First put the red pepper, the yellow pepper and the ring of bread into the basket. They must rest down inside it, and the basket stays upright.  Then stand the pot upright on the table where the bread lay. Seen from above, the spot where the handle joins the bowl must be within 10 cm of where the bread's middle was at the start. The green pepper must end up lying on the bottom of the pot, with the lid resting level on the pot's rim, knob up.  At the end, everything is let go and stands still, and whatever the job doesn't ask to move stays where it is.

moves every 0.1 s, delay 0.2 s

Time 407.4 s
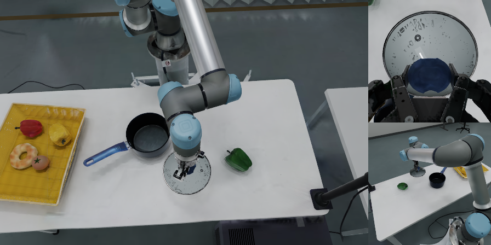C563 R497724317500600500547500588063

R499571503
R499547503
R499526502
R499513502
R499507501
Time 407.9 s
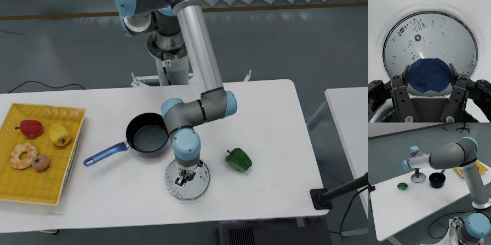C563 R497745317500600500547500588063

R500504501
R500502501
hold
hold
hold
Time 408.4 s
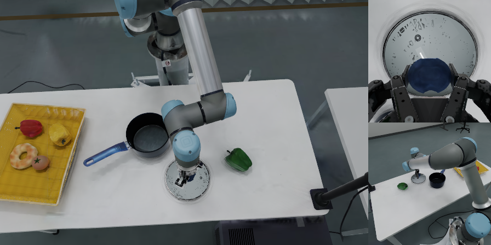C563 R497747317500600500547500588063

R499500501501500500519
R499500501500500500519
R499499500500500500519
R500499500500500500519
R500496500500500500517
R500494500
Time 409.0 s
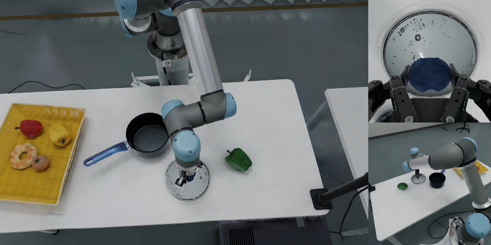C563 R497747317500600500547500588073

R500488500
R500482500
R500477499
R500476499
R500476499500500500460
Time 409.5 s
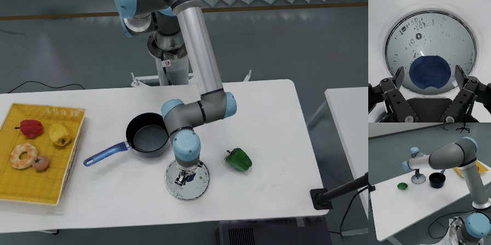C563 R497746317500600500547500588082

R500476499500500500460
R500481499500500500460
R500486499
R500491499500500500471
R500494499500500500487
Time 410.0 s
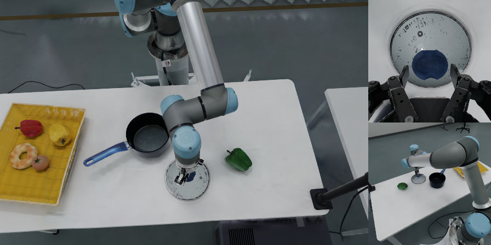C563 R497740317500600501547500588061

R500496499
R500497499
R500498499
hold
R498497503
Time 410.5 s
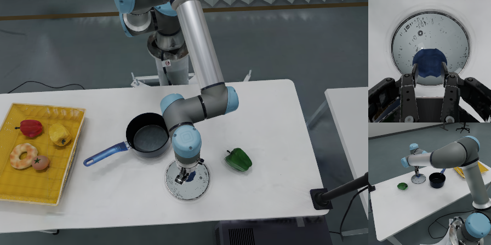C563 R497738317500600501547500588040

R491492514499500500500
R482485531
R471479552498501500500
R460475573497501501500
R452474592496501501500
R447477606496501502500
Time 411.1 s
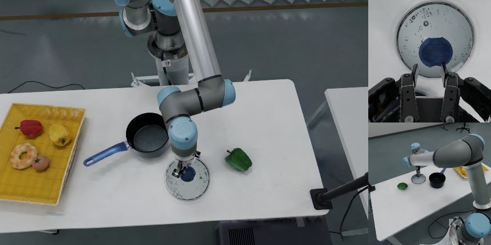C563 R494735323500600500547500588040

R445483614496501502500
R446490616497501502500
R451497610497501502500
R458502596498501501500
R468504574
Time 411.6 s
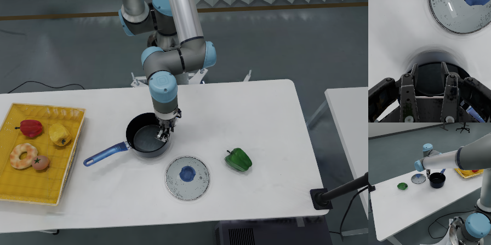C563 R479728354498600496548505588040

R479504549
R488503529
R494502515
R497502507
R498501503
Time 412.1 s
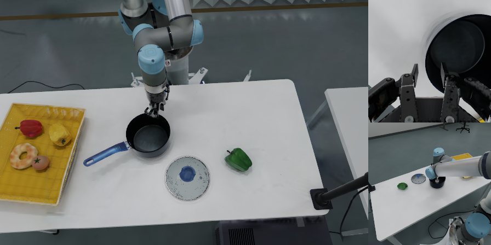C563 R470728375497600495549506587040

hold
hold
R501500497
R501500497
R501500497
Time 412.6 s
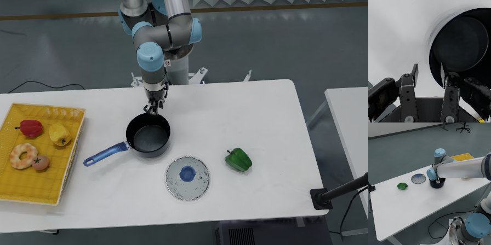C563 R469728377497600494549506587040

R501500497
R501500497
R501500497
R501500497
R501500497
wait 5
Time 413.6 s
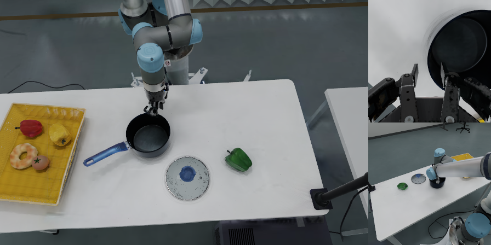C563 R470728376497600494549506587040

R500507501
R500513500
R500513500
R499517500
R499520500
R499522500
R499524500
R499525499
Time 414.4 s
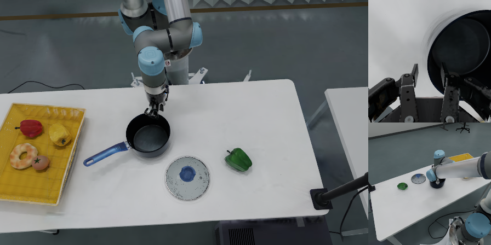C563 R470732375497600494548506587040

R499525499
R499522499
R498521500
R498519500
R499515500
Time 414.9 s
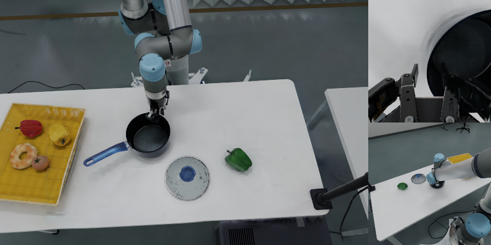C563 R469739375497600494548506587040

R499513500
R499511500
R499508501499500500460
R499505501499500500460
R499503501499500500460
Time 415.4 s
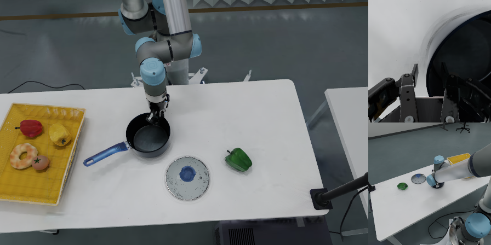C563 R469744375497600494548506587040

hold
R500500501500500501473
R500500501500500500489
R500499501500500500495
R500498501500500500494
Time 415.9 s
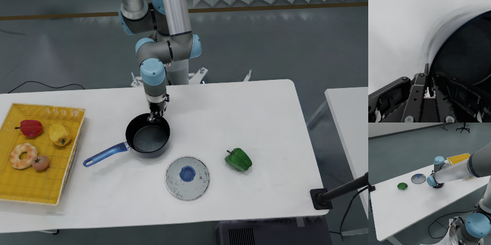C563 R469744375497600494548507587006

R500495501500500500495
R500493501
R500487500
R500482499
R501478498
R501475499
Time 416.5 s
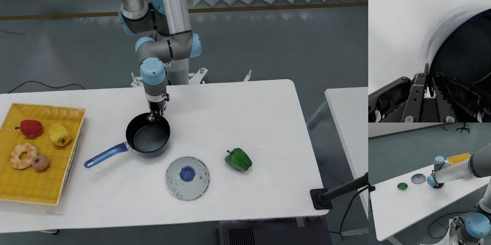C563 R469743375497600494548507587006

R501477499
R501482499
R500488499
R500492499
R500495499
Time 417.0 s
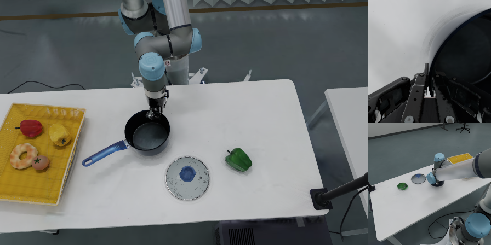C563 R469738375497600494548507587006

R500496499
R500497499
R500497498
R500498498
R500498499
hold
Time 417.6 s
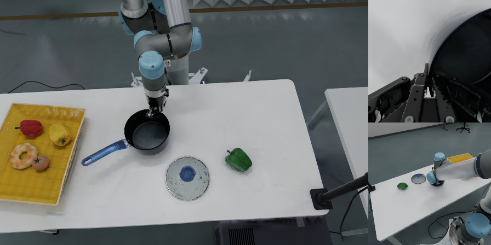C563 R469736375497600494548507587006

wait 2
R507500499
R526500498
R554500498
R588501500
R619502507
R601502507
R619502518501500500494
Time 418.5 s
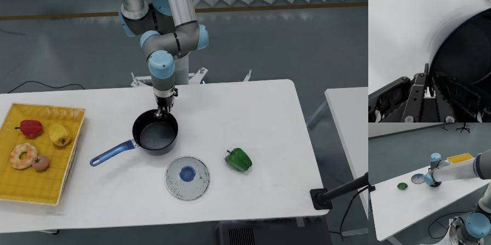C563 R480736375497600493548507587006

R633502531
R608502528
R621503542
R625503554
R599503546
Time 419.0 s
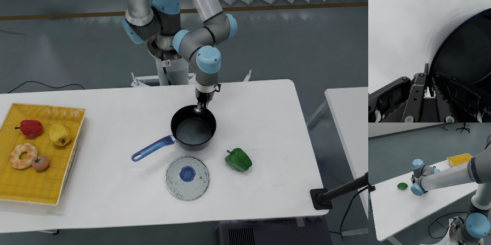C563 R513736379497600494548507587006

R602503556
R595503561
R587503561
R570502553
R547502537
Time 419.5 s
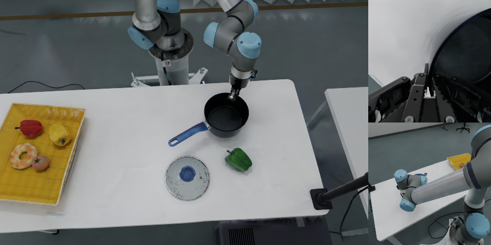C563 R549736395497600494548506587006

R527502523
R514502512
R506502506
R503501503
R501501502
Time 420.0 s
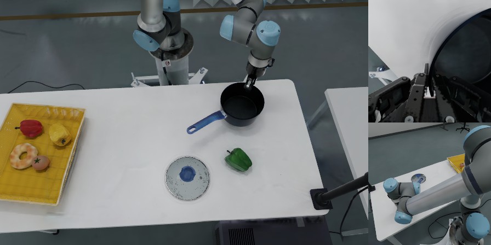C563 R563737405497600494548506587006

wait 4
R500508500
R500521500
R500527500
R499525500
R499518500
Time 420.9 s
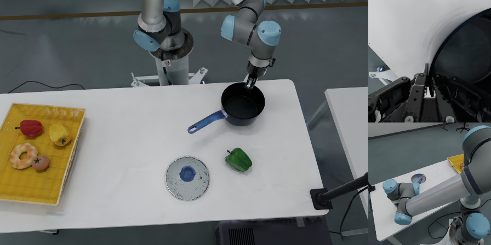C563 R563738406497600494548507587006

R499511500
R499506500
R499503500
R499502500
hold
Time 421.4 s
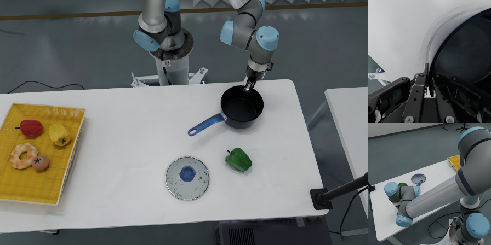C563 R563743406497600494548507587006

hold
hold
R500499500500500500530
R500499500500500500530
R500498500500500500530
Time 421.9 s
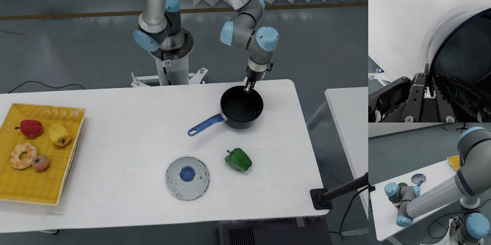C563 R563744406497600494548507587006

R500498500500500500530
R500496500500500500519
R500493500
R501488500
R501483500
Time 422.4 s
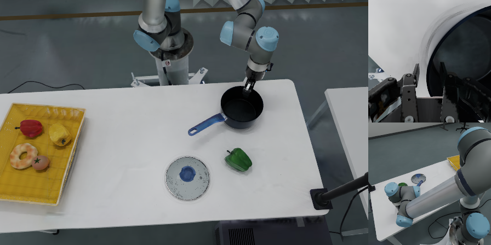C563 R563743406497600494548507587036

R501479500
R501476500
R501475500
R501474500
R501475500
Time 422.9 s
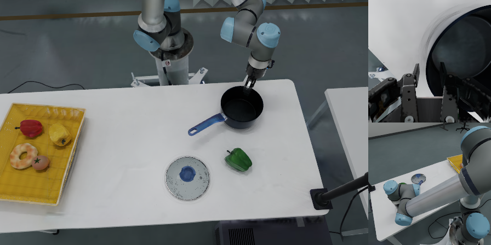C563 R563739406497600494548507587036

R501477500500500500540
R501478500500500500540
R501484500500500500540
R501489500500500500540
R501493500500500500539
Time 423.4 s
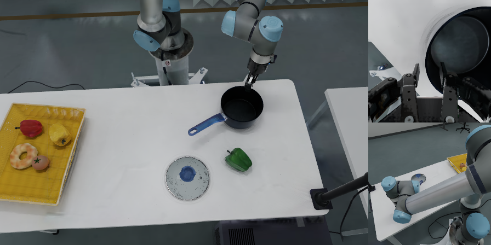C563 R563732406497600494548507587042

R501496500500500500524
R500497500500500500512
R500499500500500500512
R502499493
R504497472501501500500
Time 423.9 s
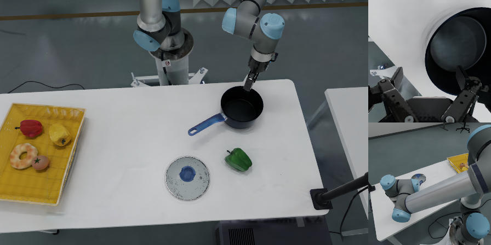C563 R563730406496600494548507587086

R506496442502503499500
R503496406503504499500
R495499373503506498500
R493500392503505499500
R480505376503505498500
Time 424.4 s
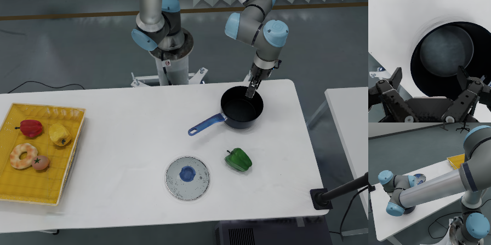C563 R564728397497600495550506587088

R466510368503505498500
R470510394503504498500
R459513391502504498500
R455515401502504498500
R458514417502504498500
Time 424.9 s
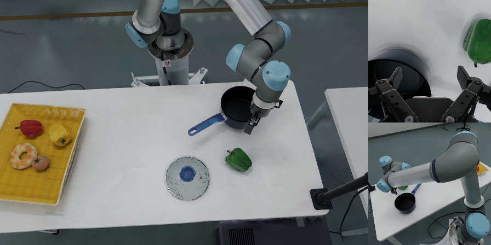C563 R558729357498600498555502584088

R468511441501503499500
R479508464
R489506482
R495504492
R498503496
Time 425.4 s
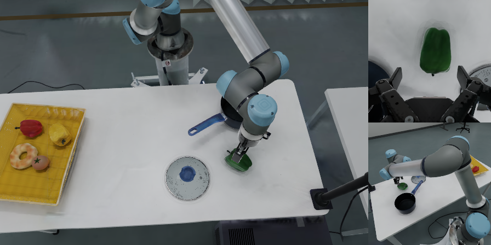C563 R548732335500600500558501582088

R499503498
R499503499
R500503500
R500503500
R500503500
R500503500
R500503500
R500502500
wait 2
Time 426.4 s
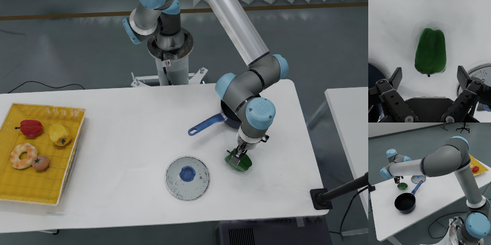C563 R547732333500600500558501582088

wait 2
R500507500
R500513500
R500518500
R500522501
R500520501
R500521501
R500522500
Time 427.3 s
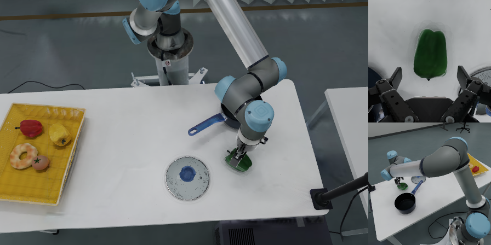C563 R547736333500600500558500582088

R500523500
R500523500
R500523500
R500522501
R500517501
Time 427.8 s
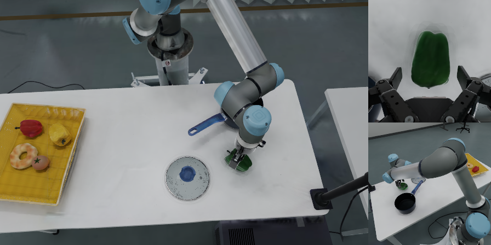C563 R547743333500600500558500582088

R500516501
R500515501
R500514500
R500512500
R500511500
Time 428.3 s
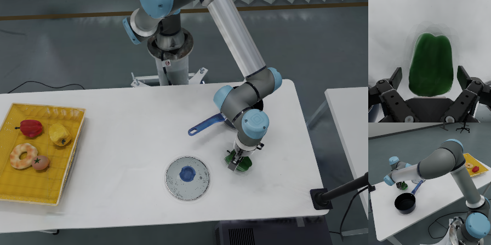C563 R547748333500600500558500582088

R500508500501500500460
R500505501501500500460
R500502501500500500460
hold
R500498500500500500460
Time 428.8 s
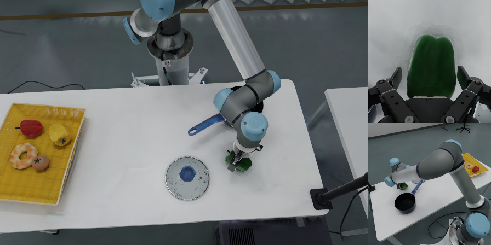C563 R547751333500600500558500582081

R500497500500500500460
R500495500500500500460
R500492500500500500460
R500486500
R500481500
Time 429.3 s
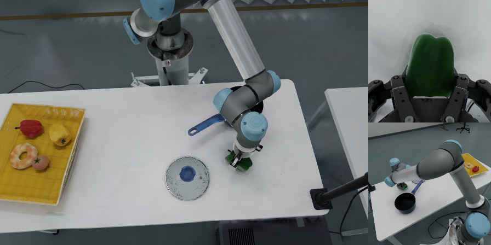C563 R547751333500600500558500582063

R500477499
R500481499
R501486499
R501490499
R501493499
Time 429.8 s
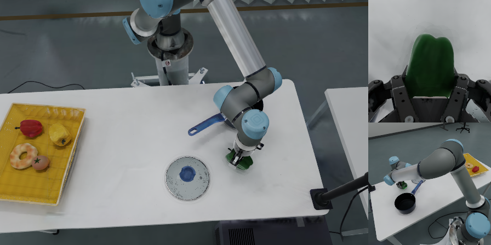C563 R546747333500600500558500582063

R501495500
R500497500
hold
hold
hold
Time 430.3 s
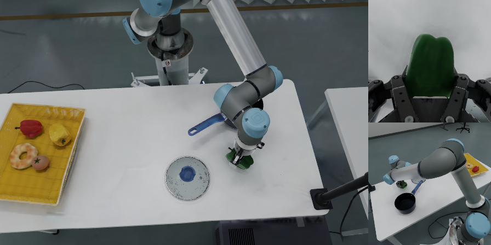C563 R547745333500600500558500582063

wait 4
R504493507
R512475526
R521450555
R527427588
R522437578
R519428597
R512427610
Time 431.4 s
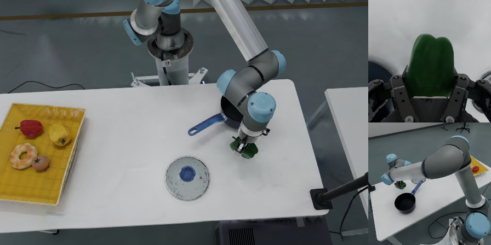C563 R551735344500600500558500582062

R507442590
R501444597
R495453590
R493463577
R493475555
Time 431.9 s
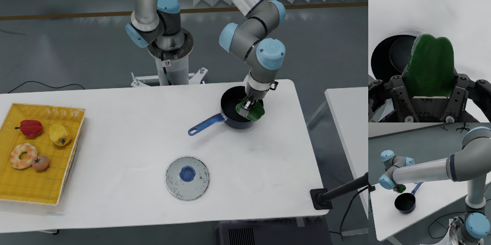C563 R555715373500600500558500582062

R495486534
R497493518
R498497509
R499499503
hold
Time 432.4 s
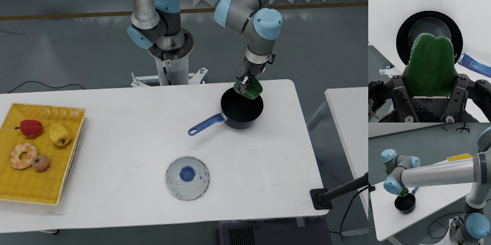C563 R553707389500600500558500582062

R500501498
R501502497
R501502496
R501502496
R501502496
R501502496
R501502496
R501502496
R503511495
R506535493
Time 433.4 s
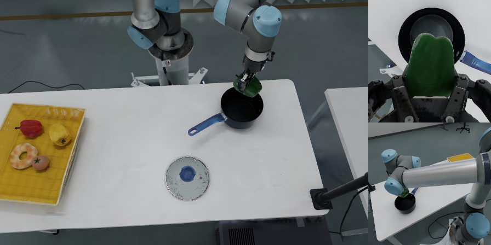C563 R553707390500600500558500582062

R507567492
R505599495
R501618499
R496618503
R493598506
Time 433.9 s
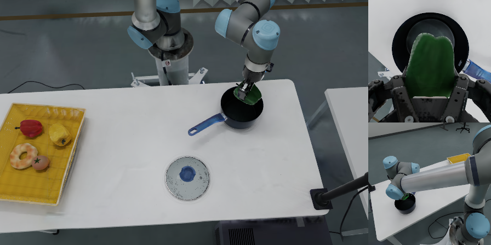C563 R555721388500600500558500582062

R493568506
R494540505
R496521503
R497510502
R498505502
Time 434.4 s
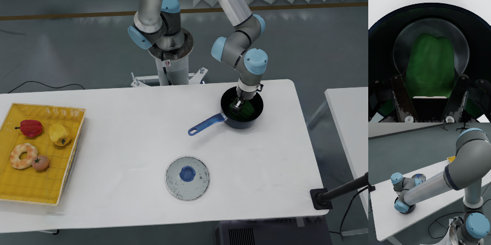C563 R554747389500600500558500582062

R499502502
R499501501
hold
hold
R499500501500500500515
R499500501500500500515
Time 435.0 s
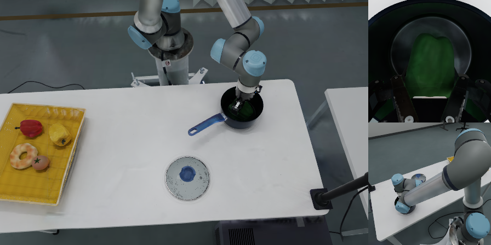C563 R554749389500600500558500582062

R500499501500500500515
R500499501500500500515
R500496501500500500513
R500494501
R500488501
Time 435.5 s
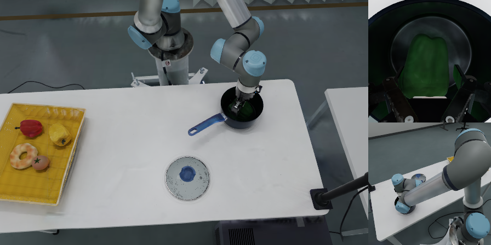C563 R553749389500600500558500582077

R500483501
R501478500
R501475500
R501479500
R500478500
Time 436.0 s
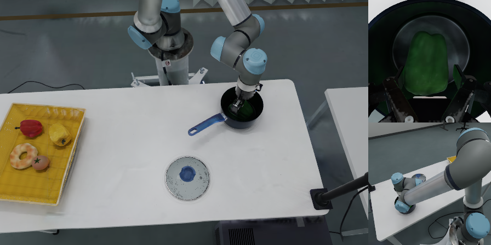C563 R553746389500600500558500582077

R500478500
R500476500
R500475500
R500479500
R500478500500500500511
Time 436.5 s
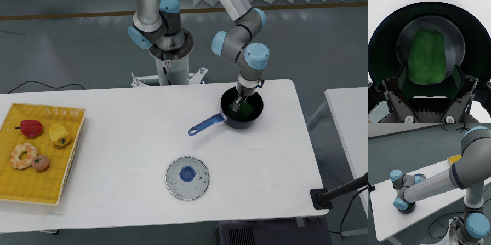C563 R553739389500600500558500582077

R500478500500500500511
R501476501500500500511
R501479501500500500511
R501484501
R501489500
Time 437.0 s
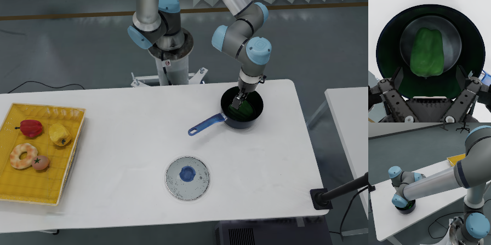C563 R553733389500600500558500582086

R501493500
R500496500
R500497500
R500498501
R500498501
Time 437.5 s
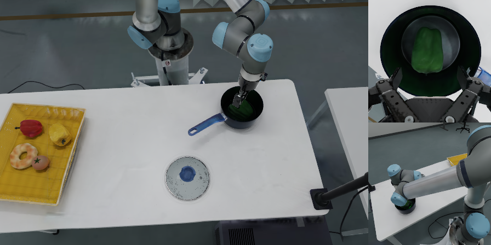C563 R553730389500600500558500582088

R500498501
R500498501
R500498501
hold
R497499490
R488500460
R470502418500501500500
R444508373
R448508388
R420514365500502500500
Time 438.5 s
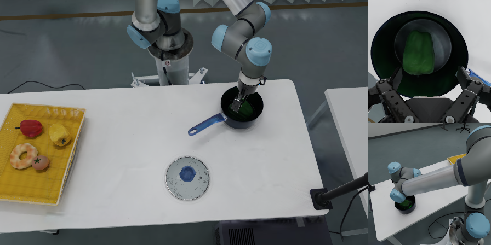C563 R551730381500600500558500581088

R435512399
R407519383500503500500
R425516413
R401521402
R422517428
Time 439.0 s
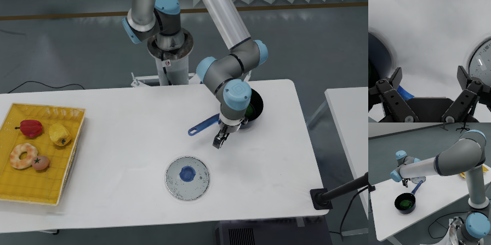C563 R530733345500600500560500580088

R410520427
R420519441500501500500
R439515457
R460511473
R477507485
